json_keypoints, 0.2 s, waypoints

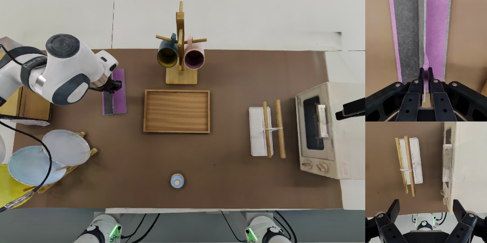R 520 -452 356, -16 -1 -99, -7 -100 3, 87. L 678 329 81, -1 13 -99, 10 -99 -13, 9. Camera 467 0 757, 11 1 -99, 0 -100 -1
{"right": {"points": [539.2, -450.1, 474.6, 523.6, -398.2, 354.8, 515.7, -505.3, 357.7]}, "left": {"points": [680.0, 313.2, 200.3, 679.8, 314.6, 79.4, 676.9, 342.8, 83.2]}}

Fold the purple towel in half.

{"left": {"points": [682.1, 308.6, 200.2, 683.7, 290.4, 76.9, 677.4, 357.6, 85.6]}}
